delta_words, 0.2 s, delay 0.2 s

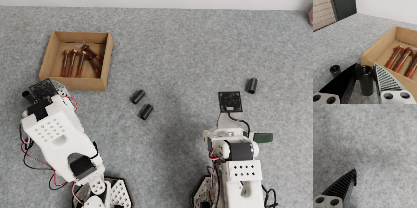R 124 521 182, -2 88 48, 100 2 1, 111. L -245 492 289, -53 26 81, 84 2 54, 17. Camera 566, -1 90 44, 100 2 0

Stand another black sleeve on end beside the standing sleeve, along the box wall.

L left 15 down 32 near 3 tipaway 3 ccw 3 tipleft 1 close 14
